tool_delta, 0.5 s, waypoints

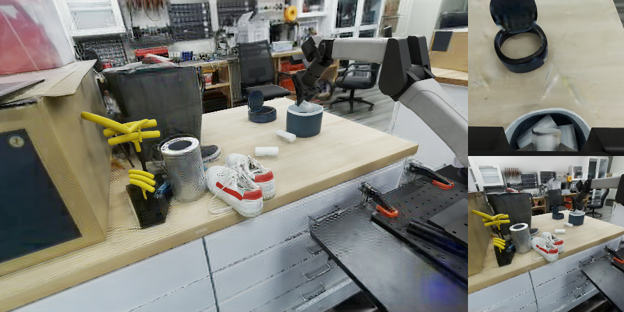R 255 283 915, -25 73 64, 93 0 36, 26. Camera 404, -4 48 87, 100 8 0

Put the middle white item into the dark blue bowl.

R467504535500492500474
